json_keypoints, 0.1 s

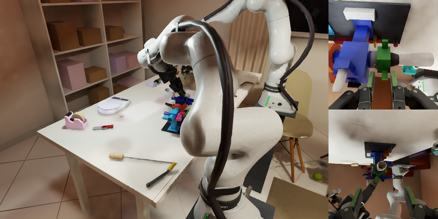R 473 -246 162, -32 80 -51, -92 -39 -4, 71. L 420 -37 146, -59 -9 -80, 24 -97 -7, 26. Camera -104 936 642, 49 -73 -48, -83 -55 -1
{"right": {"points": [511.3, -341.7, 223.2, 515.3, -228.3, 163.4, 431.5, -263.4, 160.2]}, "left": {"points": [490.6, -26.0, 242.1, 425.4, -59.7, 144.3, 414.1, -14.7, 147.4]}}

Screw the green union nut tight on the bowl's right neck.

{"right": {"points": [511.2, -341.9, 223.0, 515.1, -228.5, 163.3, 431.9, -263.2, 160.1]}, "left": {"points": [495.4, -25.5, 247.1, 430.0, -60.3, 149.9, 418.8, -15.0, 152.5]}}
